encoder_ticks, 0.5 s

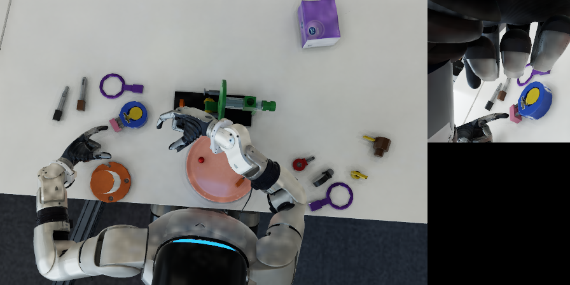R joints -35 -19 43 -19 -2 40 35, 222 106 160, -62 62 -47, -75 -64 14, 46, tips -16 -68 127, -15 -127 125, -1 -82 78, 13 -84 74, 29 -88 66. L joints 29 54 13 7 -31 20 -40, 193 273 44, 42 -90 -11, 67 39 -63, 84, tips 8 33 133, 6 146 131, 20 80 83, 32 82 74, 44 86 63. Camera 132 -11 899, 12 2 -99, 13 -99 0
1654,1835,2538,1836,2023,2508,2449,46,-16,-68,127,-15,-127,125,-1,-82,78,13,-84,74,29,-88,66,2374,2661,2194,2130,1693,2279,1588,84,8,33,133,6,146,131,20,80,83,32,82,74,44,86,63

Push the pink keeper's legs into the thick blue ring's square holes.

1654,1835,2538,1836,2023,2508,2449,48,-16,-68,127,-15,-127,125,-1,-82,78,13,-84,73,29,-88,66,2378,2660,2194,2127,1683,2276,1588,86,8,33,133,7,145,131,20,80,82,32,82,74,44,86,63
